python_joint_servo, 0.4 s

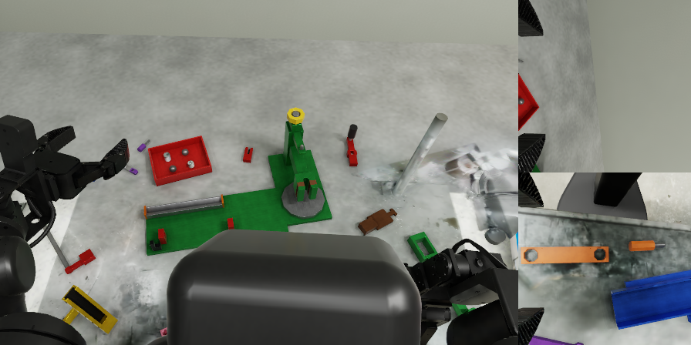R joints 17 -57 17 -157 42 57 91, 207 -194 66, -1 27 -96, 100 6 0, 105. L joints 3 18 33 -145 22 69 -29, 479 331 249, 92 -27 -29, -27 -96 4, 105. Camera -20 18 833, 59 2 -81, 4 -100 0
right.servo_j([0.299, -0.989, 0.298, -2.746, 0.725, 0.988, 1.592])
right.gripper.move(0.105)
left.servo_j([0.055, 0.314, 0.567, -2.534, 0.387, 1.206, -0.513])
left.gripper.move(0.105)

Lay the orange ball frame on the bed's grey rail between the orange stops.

right.servo_j([0.288, -0.996, 0.320, -2.744, 0.731, 0.984, 1.595])
